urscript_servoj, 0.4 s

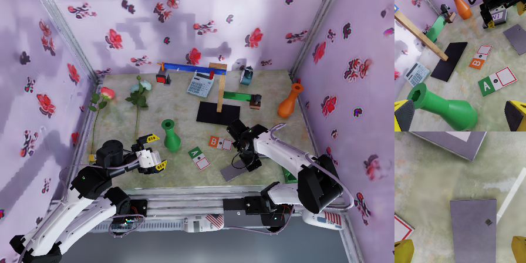R joints 32 73 46 -59 11 97, 191 -223 72, 15 -13 -98, -90 -43 -8, 84. L joints -41 26 35 -31 15 42, 151 121 240, 51 -78 -37, -80 -27 -54, 79. Camera -188 -22 942, 51 1 -86, -2 -100 -2
servoj([0.5671, 1.2689, 0.8028, -1.0361, 0.1889, 1.6863]) # right
rq_move(25) # right
servoj([-0.7224, 0.4543, 0.6165, -0.5468, 0.2705, 0.7244]) # left
rq_move(37) # left

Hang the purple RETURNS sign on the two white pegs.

servoj([0.6405, 1.3307, 0.8202, -1.0965, 0.2167, 1.7412]) # right
